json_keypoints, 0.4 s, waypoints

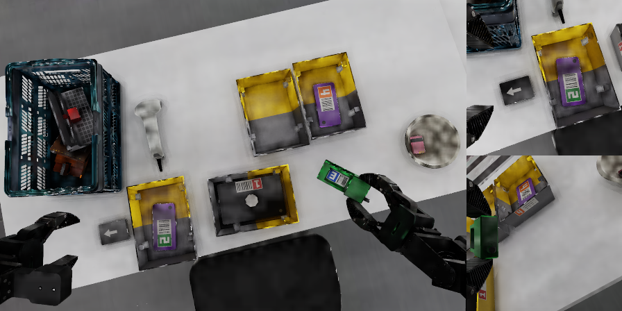R 322 -238 150, 59 17 -79, -73 54 -43, 50. L 377 373 178, 9 -21 -97, -94 31 -16, 70. Camera 384 24 853, 11 -2 -99, -25 -97 -1
{"right": {"points": [251.3, -258.3, 244.9, 347.8, -256.8, 165.4, 297.1, -219.3, 135.3]}, "left": {"points": [365.7, 398.5, 294.3, 334.8, 387.2, 170.4, 419.2, 359.0, 184.7]}}

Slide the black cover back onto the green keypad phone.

{"right": {"points": [251.3, -258.3, 244.8, 332.4, -245.5, 156.2, 312.5, -230.8, 144.4]}, "left": {"points": [366.9, 432.8, 183.3, 321.1, 388.8, 72.1, 410.7, 386.7, 72.1]}}
